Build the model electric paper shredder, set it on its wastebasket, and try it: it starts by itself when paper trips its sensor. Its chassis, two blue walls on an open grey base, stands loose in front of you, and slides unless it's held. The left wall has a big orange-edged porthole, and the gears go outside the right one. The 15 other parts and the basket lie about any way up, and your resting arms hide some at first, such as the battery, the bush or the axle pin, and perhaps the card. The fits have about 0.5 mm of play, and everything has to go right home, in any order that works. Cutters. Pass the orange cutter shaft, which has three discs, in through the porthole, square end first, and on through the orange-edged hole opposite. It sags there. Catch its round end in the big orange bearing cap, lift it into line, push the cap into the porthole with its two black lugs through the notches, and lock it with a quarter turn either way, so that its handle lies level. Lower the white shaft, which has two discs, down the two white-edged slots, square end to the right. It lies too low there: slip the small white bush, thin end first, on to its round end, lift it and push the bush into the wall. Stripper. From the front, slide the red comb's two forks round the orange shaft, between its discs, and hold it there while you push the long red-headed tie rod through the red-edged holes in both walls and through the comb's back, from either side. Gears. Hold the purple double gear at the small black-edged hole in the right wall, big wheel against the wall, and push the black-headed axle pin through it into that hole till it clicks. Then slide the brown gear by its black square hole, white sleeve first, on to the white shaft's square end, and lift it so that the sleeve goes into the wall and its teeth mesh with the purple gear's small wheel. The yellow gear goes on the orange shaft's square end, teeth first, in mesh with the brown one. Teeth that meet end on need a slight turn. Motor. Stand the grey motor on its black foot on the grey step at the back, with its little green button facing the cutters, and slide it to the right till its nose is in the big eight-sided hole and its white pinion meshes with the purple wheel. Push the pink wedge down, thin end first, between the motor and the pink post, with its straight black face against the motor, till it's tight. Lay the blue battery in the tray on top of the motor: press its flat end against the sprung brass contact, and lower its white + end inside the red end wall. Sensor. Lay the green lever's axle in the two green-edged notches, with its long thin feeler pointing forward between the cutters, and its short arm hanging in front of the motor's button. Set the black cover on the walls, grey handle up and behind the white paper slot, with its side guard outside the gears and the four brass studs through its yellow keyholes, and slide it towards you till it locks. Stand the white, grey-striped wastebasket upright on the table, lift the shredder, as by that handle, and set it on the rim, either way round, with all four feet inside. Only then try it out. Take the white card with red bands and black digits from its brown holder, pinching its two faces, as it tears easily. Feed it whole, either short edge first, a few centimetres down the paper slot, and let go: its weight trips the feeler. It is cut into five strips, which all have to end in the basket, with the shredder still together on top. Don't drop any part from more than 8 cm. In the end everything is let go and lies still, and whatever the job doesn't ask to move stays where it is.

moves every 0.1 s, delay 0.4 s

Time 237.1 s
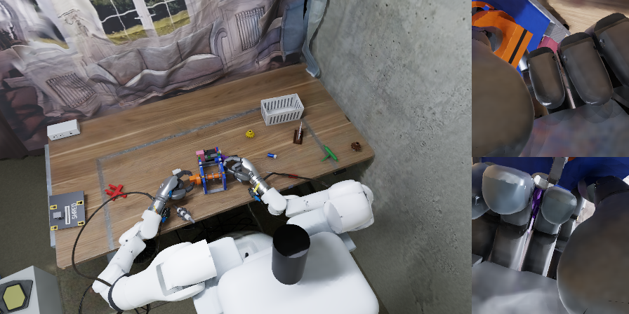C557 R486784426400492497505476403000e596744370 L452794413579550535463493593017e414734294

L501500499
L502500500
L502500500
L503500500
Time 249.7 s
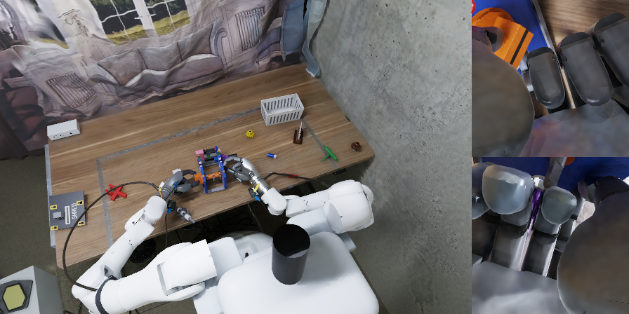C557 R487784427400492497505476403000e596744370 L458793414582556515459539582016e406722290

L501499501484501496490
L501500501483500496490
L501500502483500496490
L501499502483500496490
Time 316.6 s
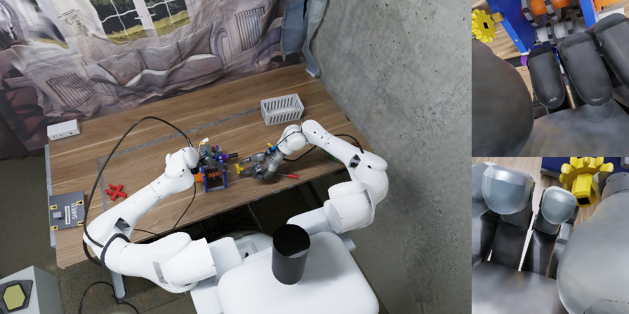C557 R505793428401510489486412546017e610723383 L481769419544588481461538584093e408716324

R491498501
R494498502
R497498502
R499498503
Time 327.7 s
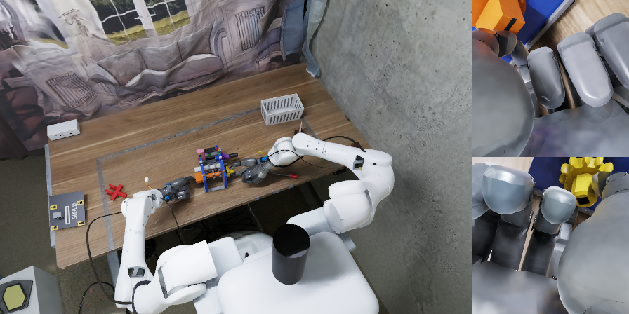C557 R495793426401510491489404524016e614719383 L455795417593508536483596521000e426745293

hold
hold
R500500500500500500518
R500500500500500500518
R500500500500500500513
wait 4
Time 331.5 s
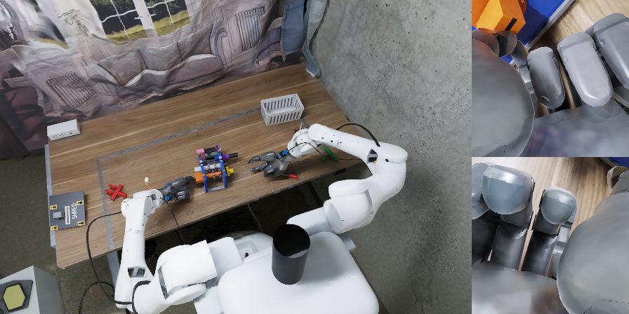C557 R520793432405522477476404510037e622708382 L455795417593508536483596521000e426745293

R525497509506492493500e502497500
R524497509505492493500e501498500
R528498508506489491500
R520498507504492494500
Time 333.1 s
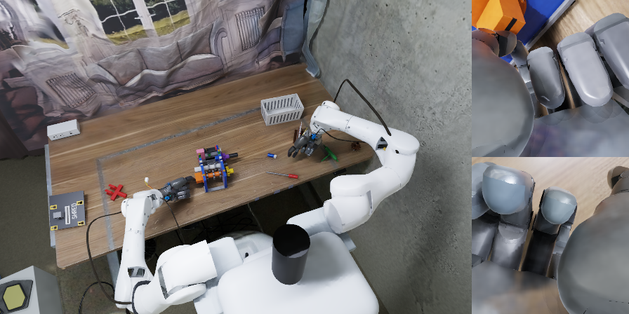C557 R567792445454574451439434457037e624696384 L455795417593508536483596521000e426745293

R520501502502495491500
R529500506504493487500
R521500504503495490500
R521502502502496490500
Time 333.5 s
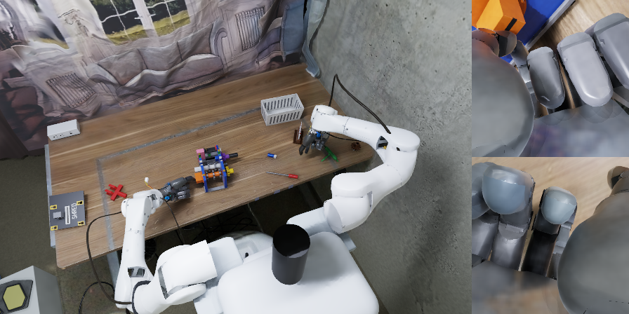C557 R579792449476585452433450445037e624694385 L455795417593508536483596521000e426745293

R529501506504495487500
R523501504503496490500
R523502502502496490500
R531501506504495488500
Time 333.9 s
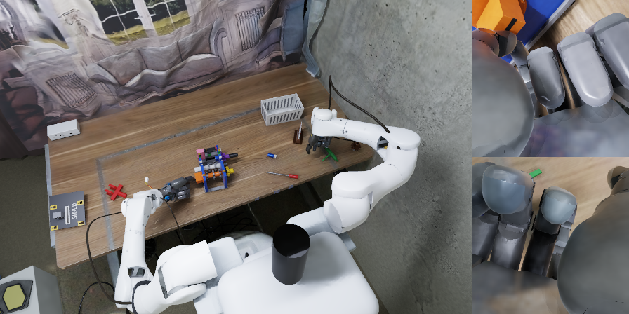C557 R589792451493590456431464438037e624693385 L455795417593508536483596521000e426745293

R528501504503496489500
R529502503503497490500
R532501506504497489500
R534501507504497488500
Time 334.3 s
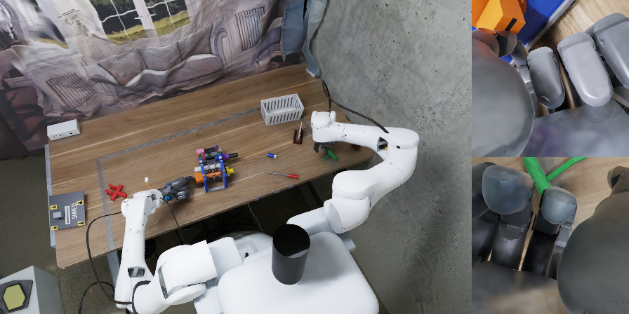C557 R600791455511592462431480431037e625693384 L455795417593508536483596521000e426745293

R535502506504497489500
R536502506504498490500
R536502507504498490500
R524502504502498493500
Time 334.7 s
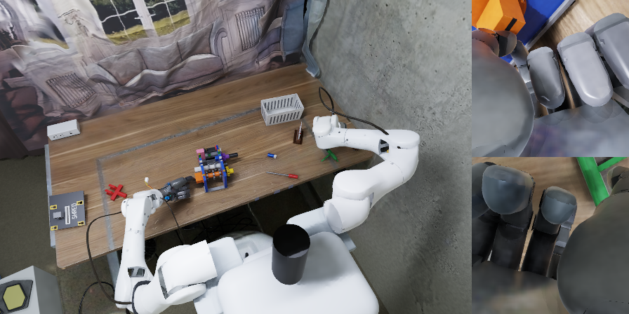C557 R612791458526591468432494427037e625693383 L455795417593508536483596521000e426745293

R520502503501499495500
R519501504501499496500
R519501504502499496500
R515501503501499497500
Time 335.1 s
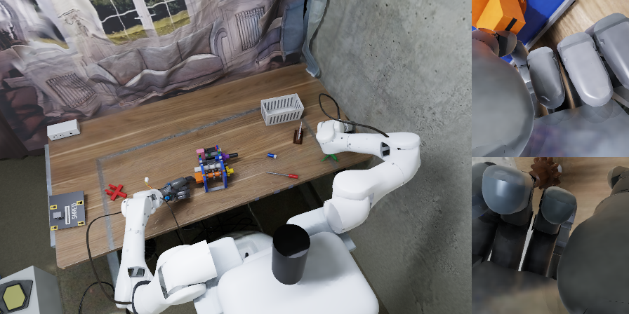C557 R624791460538589474434506425037e626694382 L455795417593508536483596521000e426745293

R512501502501499498500
R510500503
R508501502501500498500
R507500502
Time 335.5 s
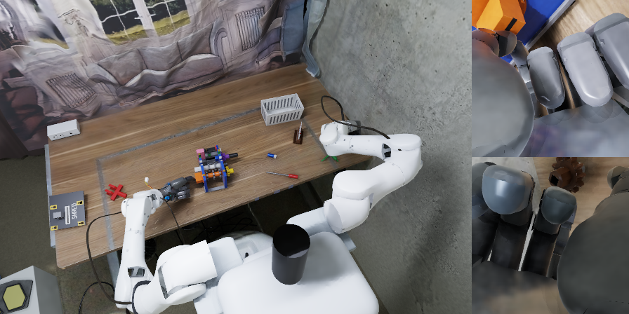C557 R631791462543587476435511425037e627694381 L455795417593508536483596521000e426745293

R507500502501499498500
R508501502
R506501501
R502501500
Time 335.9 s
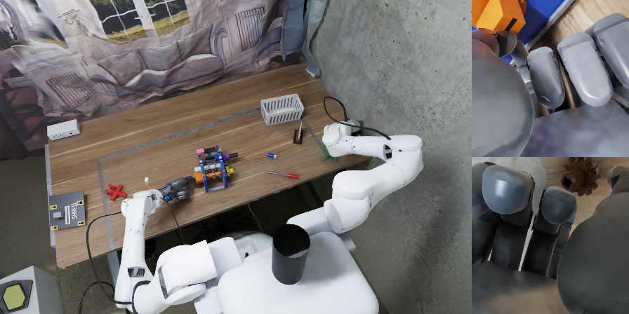C557 R634791463545587478436514425037e628694380 L455795417593508536483596521000e426745293

hold
hold
hold
R505503505503505502493
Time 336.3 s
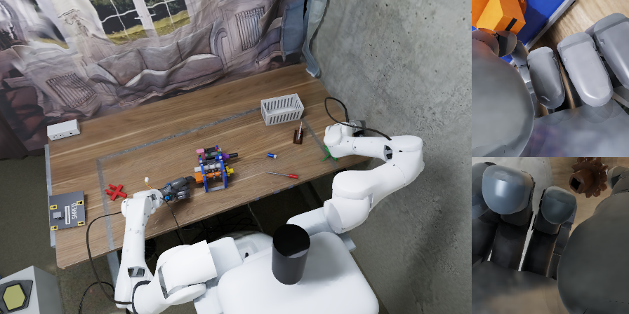C557 R636791463546586478436515424037e628695380 L455795417593508536483596521000e426745293

R510506508505510504493
R513504510506513505500
R512503510507513506500
R510505508506510505500
R508506505505507503500
R506507502503506502500
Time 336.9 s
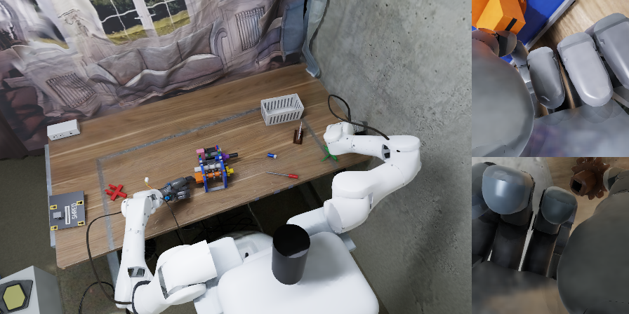C557 R639794465539589477427514433033e626696381 L455795417593508536483596521000e426745293

R504505501502504502500
R502504500
R502505500
R503507499
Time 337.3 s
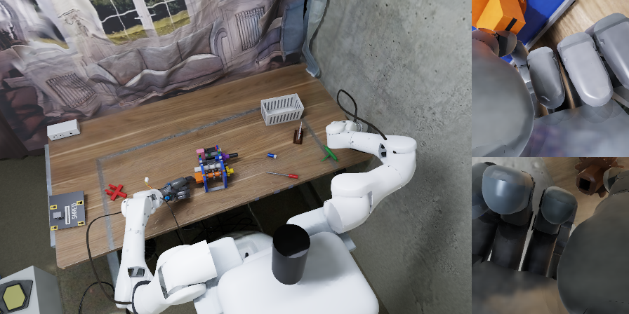C557 R642796467531593479419514443033e625699382 L455795417593508536483596521000e426745293

R502507499
R500505499
R499502500
hold
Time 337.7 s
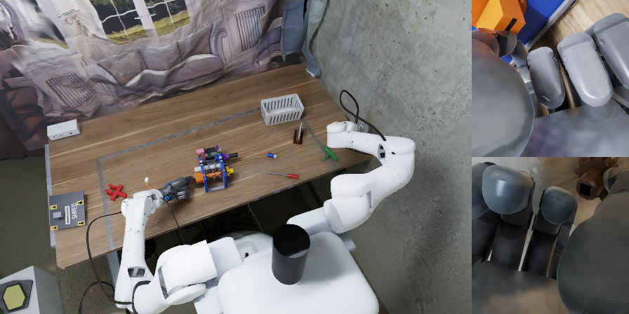C557 R643798467530593480418514444033e625700382 L455795417593508536483596521000e426745293

hold
hold
hold
hold
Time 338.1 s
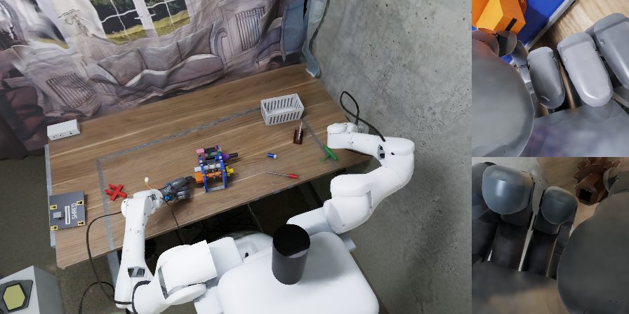C557 R643799466530593480418514444033e625701382 L455795417593508536483596521000e426745293

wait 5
R501500500500500499468
R501500500500500499468
R500499500500500500486
R500499500500500500486
R500499500500500500486
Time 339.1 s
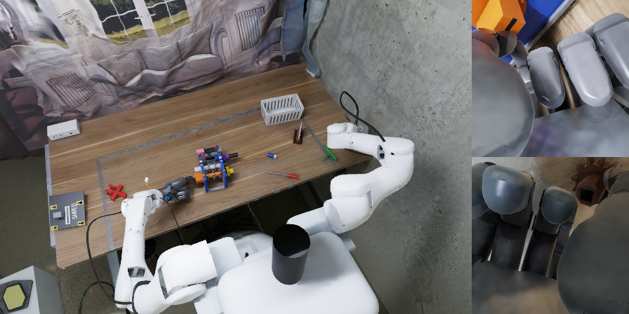C557 R643799466530593480418514444017e625701382 L455795417593508536483596521000e426745293

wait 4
R501487500 L490498498500501501540
R501475500 L480495496500502502540
R488473499498500506490 L483480501498505507540
R473480496496500511490 L490468506495508512532
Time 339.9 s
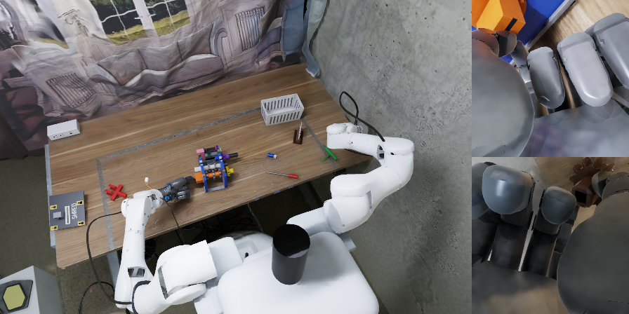C557 R643799466530593480418514444017e625700382 L455795417593508536483596521000e425744294

R475486499497499510490 L496466510497507511523
R473491499497499510490 L497466512498506510509
R468495496496499511490 L500470509495507509500e478472530
R462496495496499512490 L502466511495508509500e477466536
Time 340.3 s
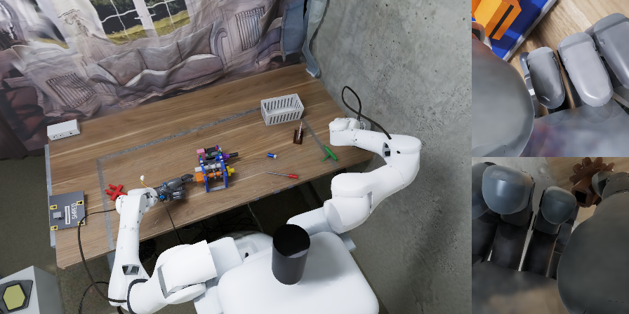C557 R640791464523594476417506444017e627695380 L451791415594517529478596517057e421740297

R462495497496499512490 L495468512495508511500
R462496496496499512490 L498469511494507510500
R462497496497499512490 L500469511494507510500
R475497498498500508490 L491478511497504509500
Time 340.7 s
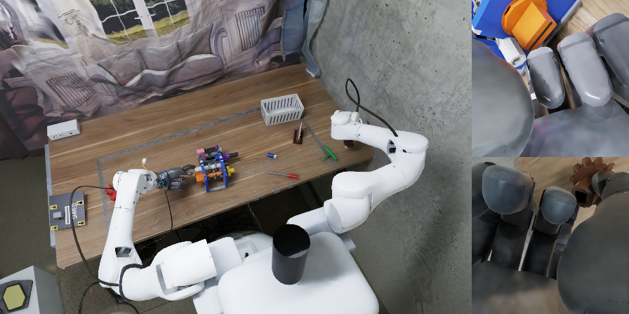C557 R627789462509595471418491444017e629691380 L453780417594528518469594513065e414730309

R476498499498500507490 L493478511497504509500
R469499497497500510490 L502477508494506508500e492445533
R461500495497499512490 L503472511493507509500
R475498498499499507490 L495477513497504508500
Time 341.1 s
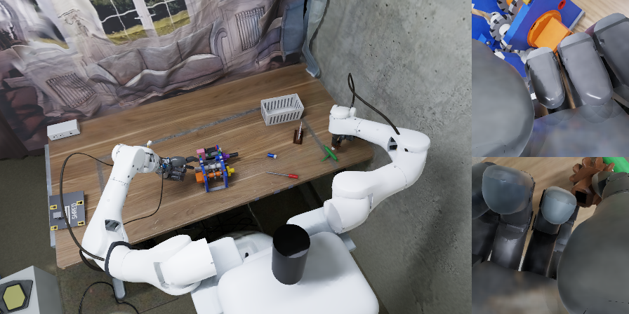C557 R614788460496594466421476444016e629690380 L455770420592538506461592509065e407713322

R475499498499499507490 L502477513498505507500
R468501496497500509490 L512479508494506507500e513450533
R462501495497499511490 L516475510493508508500
R475500498498499507490 L505479512498505507500
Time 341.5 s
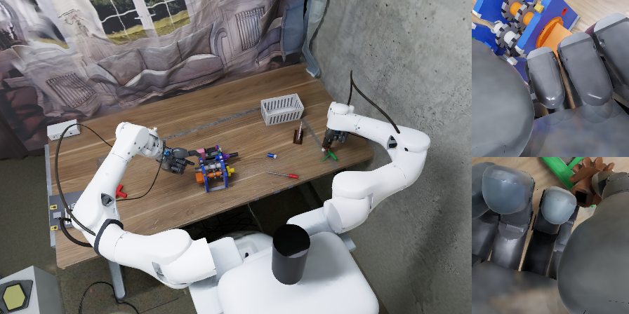C557 R603788458484591462424464445016e628689381 L457763421589546495454589504065e406696334

R477500498499500507490 L514485511500505507500
R469502496498500509490 L525493507499506508500e524472525
R463502495497500511490 L534492508498508510500e533469530
R475501498498500507490 L520493508500506508500
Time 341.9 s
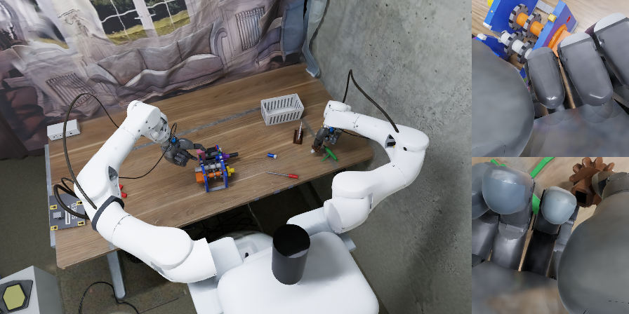C557 R592788456474587458429453447016e627690382 L463756424584551483448585501065e411681346

R477501499499500507490 L520503506505503506500
R470502496498500509490 L524515503509500506500
R463502494497500511490 L530521500510501506500e501496500
R476501497499500507490 L519515499506501504500e502489500
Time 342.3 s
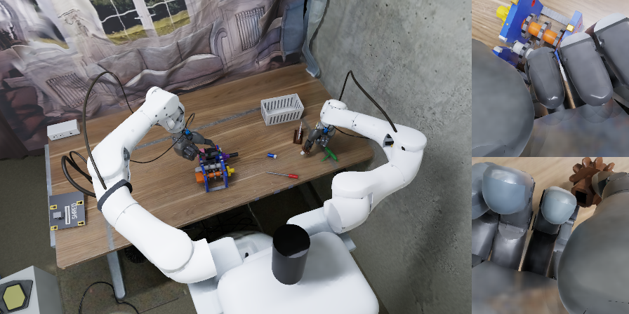C557 R580789453463581455436443449016e626691383 L473754425577559475440580504065e419673353

R477502498499500507490 L503506499502501503500
R469502496498500509490 L497499502
R462503494497500511490 L499498501
R476502497499500507490 Le502488499
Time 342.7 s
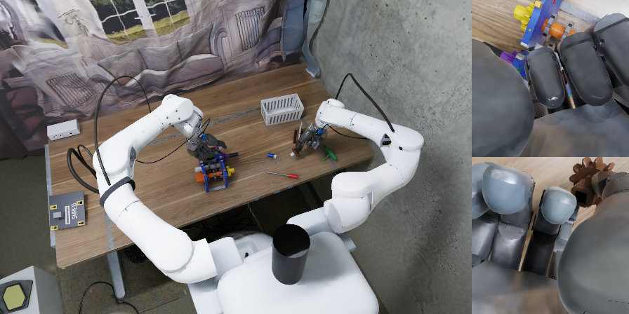C557 R569790451453575453443434452016e625692384 L483761426573565482436576512065e421672355

R478503497499501507490 Le503486500
R470503496498501509490 L498498502
R462503494497501511490 L500499501
R476502497498501507490
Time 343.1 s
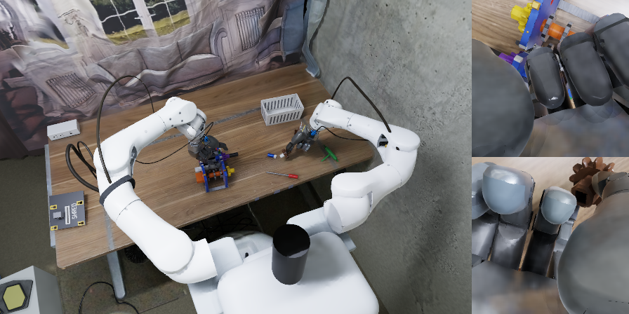C557 R557791449445567450451426454016e624694385 L483761426573566482435575512066e421669355

R478503497499501507490e497513499
R470503496499501509490e496516499 Le503488500
R461503492497501512490 Le503487500
R476503495498501507490 L498499501
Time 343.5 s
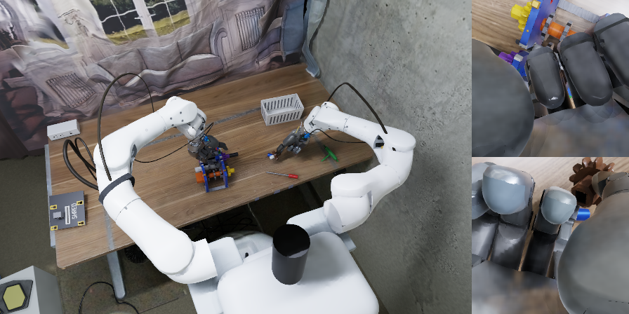C557 R546791447437558449460419458016e622698386 L482760426573567483435575513066e422667355

R478503497499501507490
R470502496498501510490
R462503492497501512490
R476504495498501507490
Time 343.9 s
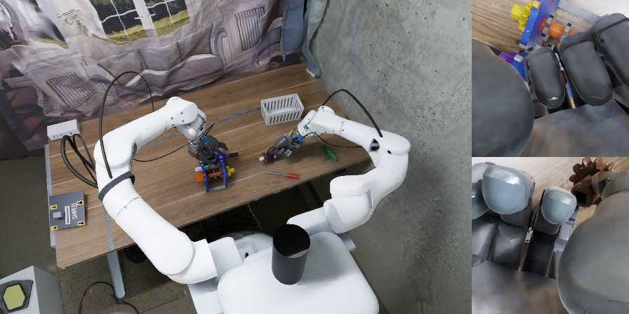C557 R534792444430549448469413460016e620703386 L482760426572567482434574513066e422665355

R477504496498502507490
R473502497498502509490 Le502492500
R470503494498501510490 Le502491500
R484503497499501505490
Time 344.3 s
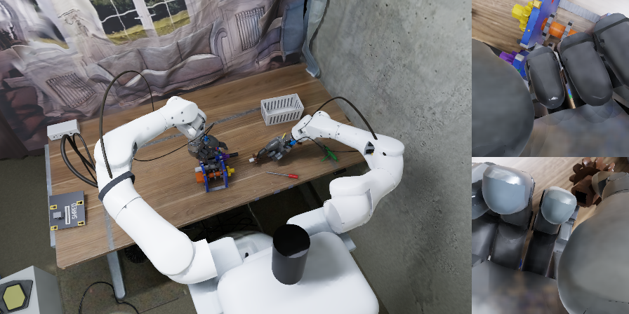C557 R522793442423537448481409464016e617707386 L482760426573567482435575513066e423664355

R487502497499501504490
R486500499499502505490
R484500497499502506490
R488501498499501505490
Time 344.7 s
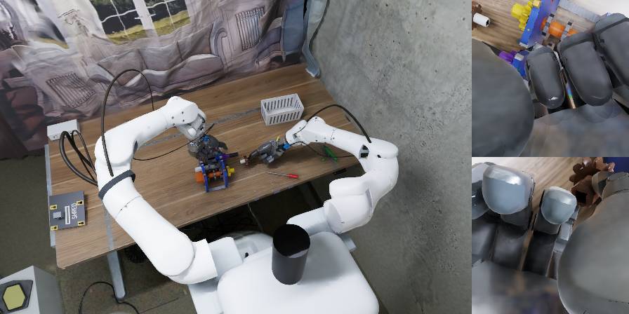C557 R514794440419528448489407466016e615711387 L482760427573567483435575513066e423662355

R492501499499501503490
R493500499
R493500499
R491500499
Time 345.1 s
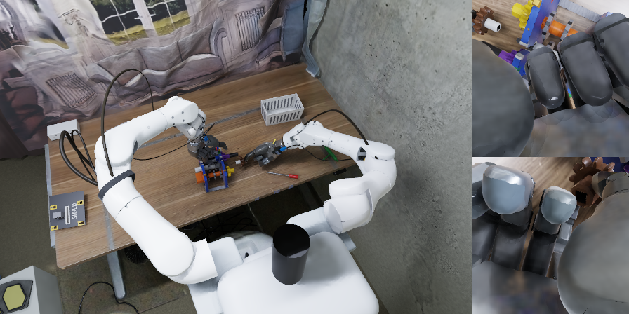C557 R509794439417522449495406467016e614713386 L482760427573567483435575513066e423662355

R491500498
R492500498 Le502494500
R495499499 Le502494500
R497499500
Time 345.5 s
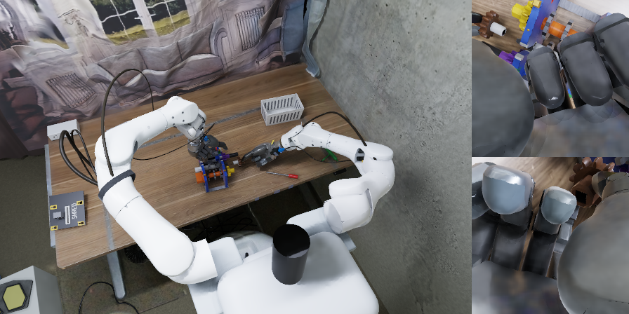C557 R506794439416521450495406467016e613714386 L482760426573567483435575513066e424662355

R498499501e499505498
R499499501
hold
hold
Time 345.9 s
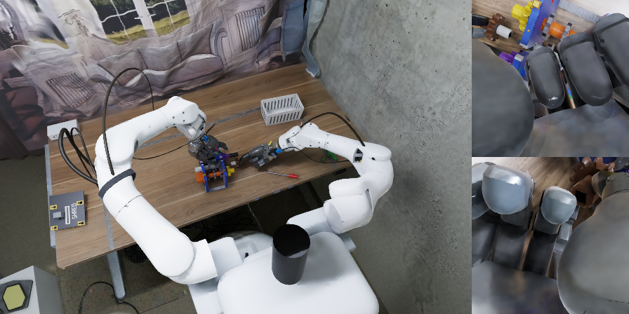C557 R505794438416521450495405468016e613715387 L482760426573567482435575513066e424661355

hold
hold
hold
hold
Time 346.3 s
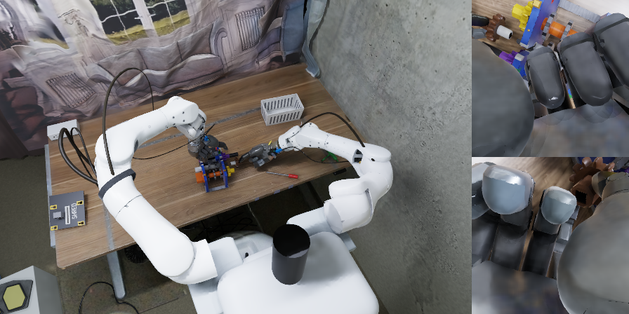C557 R504794438416521450496405468016e612716386 L482760426573567483435575513066e424661355

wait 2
L489505499502498497460
L479510499504495494460
L467516497504491490460
L463518495504490488477
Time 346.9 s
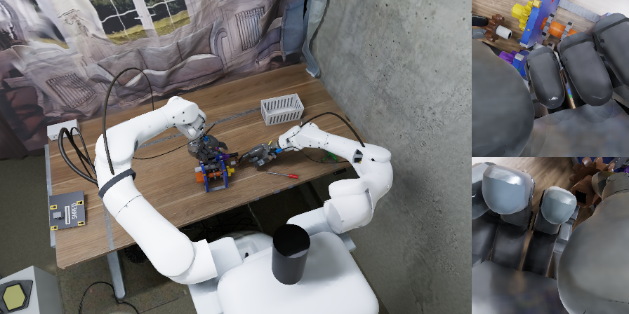C557 R504794439416521450496406467016e612716386 L482760427573566483435575513055e421662353

L470514495503492491494
L472516495504492491500
L471517497506491488500
L475517495503492491500
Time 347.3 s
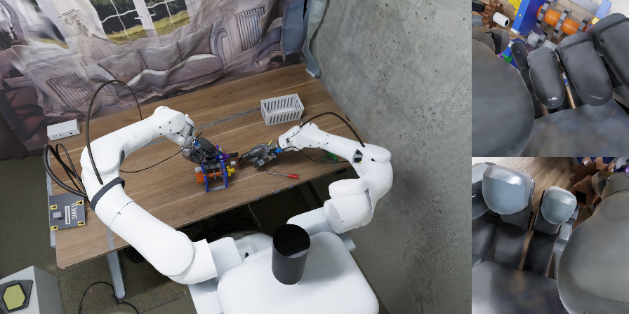C557 R504794439416521450496406468016e612716386 L473764427581559493443581514000e413666346

L475521493502491491500
L475521497505491488500
L477520495503492491500
L477525494502492491500
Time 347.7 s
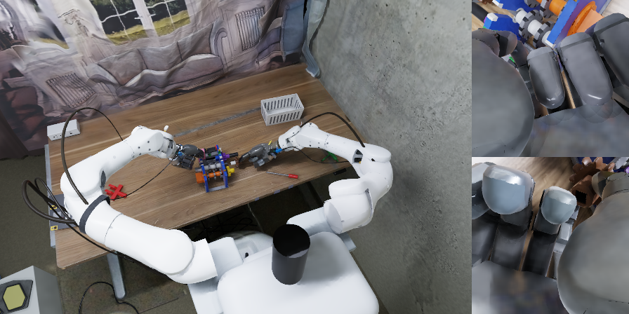C557 R504794439416521450496406468016e612716386 L462770426588548506452587513000e404673334

L477526498505491489500
L478525496503492492500e495524481
L483530493502492493500e497526485
L488525499504492491500
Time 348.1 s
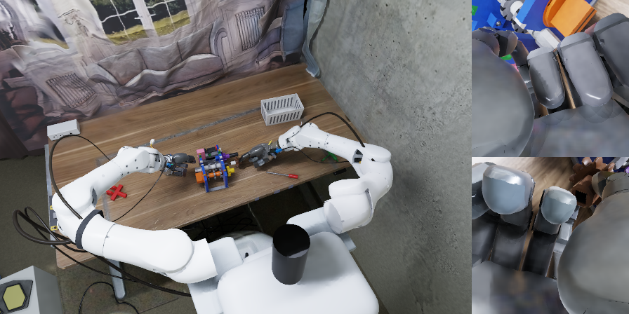C557 R504794439416521450496406468016e612716386 L455775427593532518465592517000e399682325

L486527497503493492500
L491526496502494493500
L496521499502495494500
L499518499502496495500
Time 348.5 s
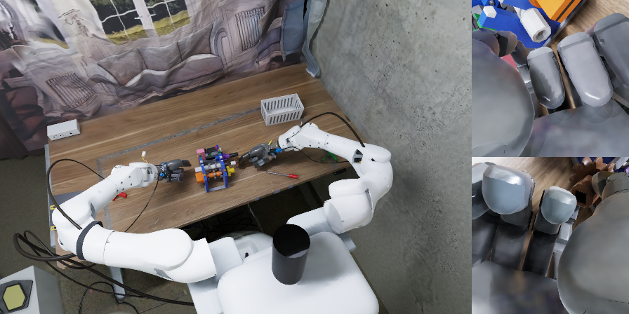C557 R504794439416521450496406468016e612716386 L450783427594521528473594519000e398689321

L500514500502497496500
L499509500501498498500
L502506500500498499500
L505502502
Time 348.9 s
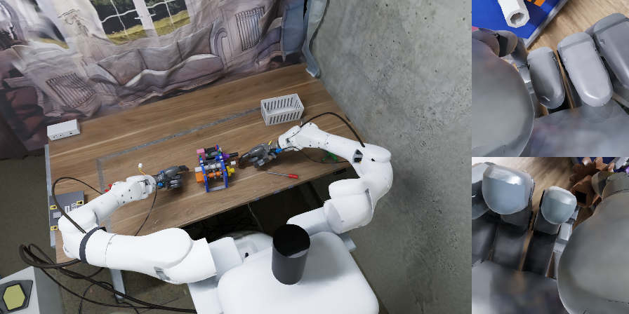C557 R504794439416521450496406468016e612716386 L447791427593512535480596521000e399696319

L508502503
L508502503500500499500
L506501502
L502501501
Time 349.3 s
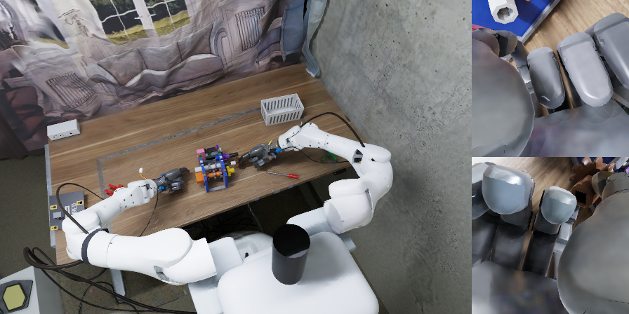C557 R504794439416521450496406468016e612716386 L448793427592510538481596521000e400699319

hold
hold
hold
hold
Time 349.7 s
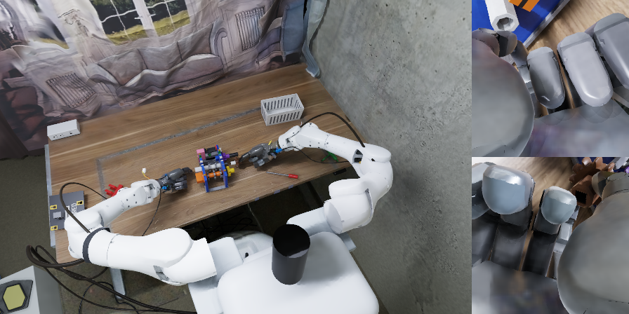C557 R504794439416521450496406468016e612716386 L451794427592509538482596521000e400699320

hold
R498500500498498501490 L502500501
R496500501495497502490 L505499502
R497500503496498502490 L506499502501500499500
R500500503 L507499501
L506500500
L504500500
L503499500
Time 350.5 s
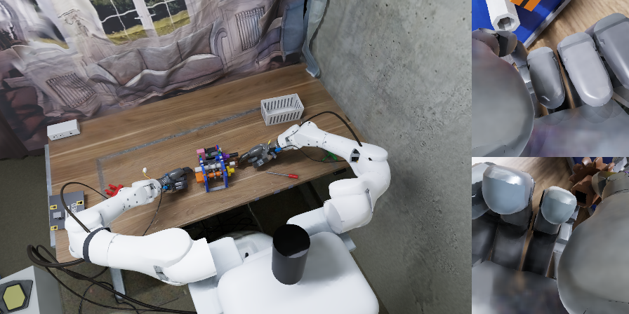C557 R503794438417517446499404472016e610717387 L451794428592509538482596521000e400700320

hold
hold
hold
hold
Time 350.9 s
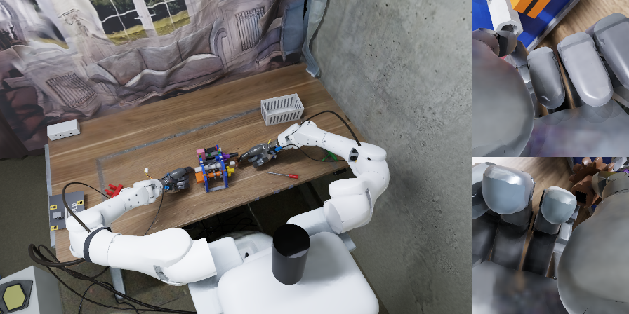C557 R503794439417517446499404472016e609717388 L453794428592508538483596521000e401700321

R500500501495500499490
R500500501490500497490
R500499502487500496490
R500498503487500496490
R500499503487500496490
R500500503488500496490
